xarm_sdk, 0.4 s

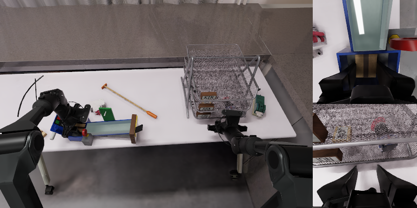R 412 -332 38, 78 -6 -63, -7 -100 1, 42. L 411 322 27, -1 -10 -100, -99 14 0, 42. Camera 7 -2 773, 57 -4 -82, -4 -100 1
right.set_servo_cartesian([411.9, -331.6, 38.4, 179.5, -51.1, -3.6])
right.set_gripper_position(359)
left.set_servo_cartesian([410.7, 321.8, 26.9, 180.0, -5.7, -97.9])
left.set_gripper_position(356)

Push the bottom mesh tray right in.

right.set_servo_cartesian([393.6, -331.0, 33.8, 179.2, -50.3, -3.4])
right.set_gripper_position(366)
left.set_servo_cartesian([410.6, 321.7, 26.8, 179.9, -5.7, -97.9])
left.set_gripper_position(296)
